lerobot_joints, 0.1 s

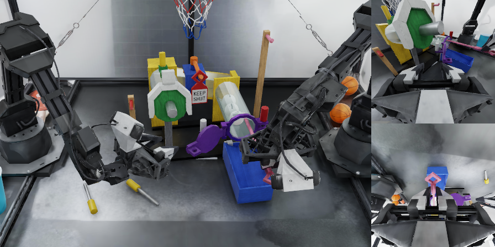R joints 42 8 14 -19 82 -51, -176 -170 135, 36 4 -93, -15 99 -1, 14. L joints -44 24 28 81 82 -140, -93 64 130, 74 -65 -20, -66 -75 -1, 50. Camera -830 7 729, 81 1 -59, 1 -100 0
{"right_j1.pos": 41.9, "right_j2.pos": 7.8, "right_j3.pos": 13.7, "right_j4.pos": -18.7, "right_j5.pos": 81.6, "right_j6.pos": -51.4, "right_grip.pos": 19, "left_j1.pos": -43.6, "left_j2.pos": 23.8, "left_j3.pos": 27.8, "left_j4.pos": 81.0, "left_j5.pos": 81.6, "left_j6.pos": -139.8, "left_grip.pos": 64}

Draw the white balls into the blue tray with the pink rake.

{"right_j1.pos": 36.0, "right_j2.pos": 3.4, "right_j3.pos": 18.2, "right_j4.pos": -19.9, "right_j5.pos": 78.9, "right_j6.pos": -56.0, "right_grip.pos": 0, "left_j1.pos": -43.6, "left_j2.pos": 23.8, "left_j3.pos": 27.8, "left_j4.pos": 81.0, "left_j5.pos": 81.6, "left_j6.pos": -139.8, "left_grip.pos": 65}
